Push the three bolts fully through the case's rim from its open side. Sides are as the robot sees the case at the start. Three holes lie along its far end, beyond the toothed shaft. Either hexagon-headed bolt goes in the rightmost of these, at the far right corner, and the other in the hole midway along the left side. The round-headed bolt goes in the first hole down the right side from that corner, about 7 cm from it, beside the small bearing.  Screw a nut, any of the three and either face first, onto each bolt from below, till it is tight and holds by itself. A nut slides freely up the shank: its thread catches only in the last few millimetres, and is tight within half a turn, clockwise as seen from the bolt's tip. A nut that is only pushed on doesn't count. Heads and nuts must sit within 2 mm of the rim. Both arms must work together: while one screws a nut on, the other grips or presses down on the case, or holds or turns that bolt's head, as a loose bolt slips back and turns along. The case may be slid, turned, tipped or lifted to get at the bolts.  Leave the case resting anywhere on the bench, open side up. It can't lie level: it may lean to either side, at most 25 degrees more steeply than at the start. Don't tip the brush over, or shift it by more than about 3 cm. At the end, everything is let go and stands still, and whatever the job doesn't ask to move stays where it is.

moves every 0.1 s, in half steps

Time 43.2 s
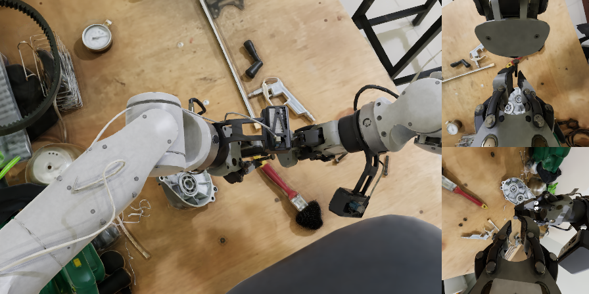C575 R522709299423563492437422494019e639639275 L514717299557582505507501400004e429649236

L492502499495496502497
hold
hold
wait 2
Le501470509
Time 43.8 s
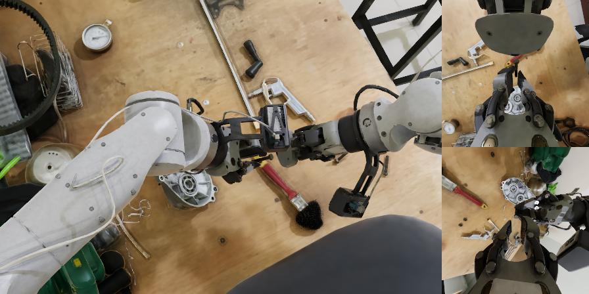C575 R522709299423563492437422494019e639639275 L514717299557582504508499400004e429647237

Le504442518
Le511430523
Le517428523
L497502503e522422523
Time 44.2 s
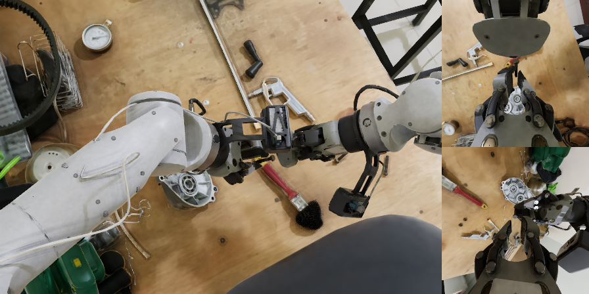C575 R522709299423563492437422494019e639639275 L515717298557582503507499400004e431636240

L494500504e530416524
L490500505e536412524
L487500506e543412522
L487500506e552414521
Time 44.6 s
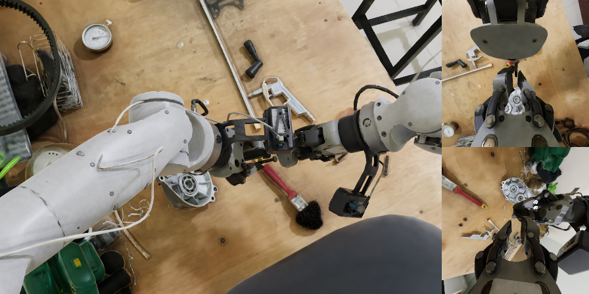C575 R522709299423563492437422494019e639639275 L515717298557582503507499400004e437624244

L487500508e559418519
L484500509e564422517
L484498509e571428515
L485498512e578434513
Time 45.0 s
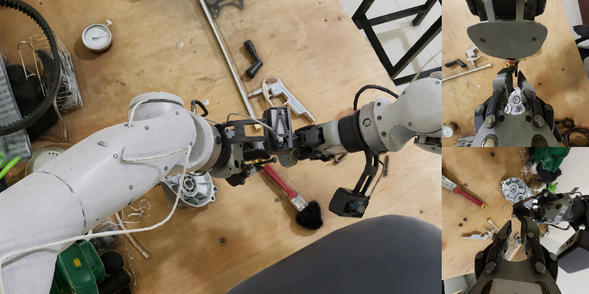C575 R522709299423563492437422494019e639639275 L515718297557582503507498400004e446614247

L486498510e583440511
L487496512e588448509
L487494512e592454506
L490494511e595462503
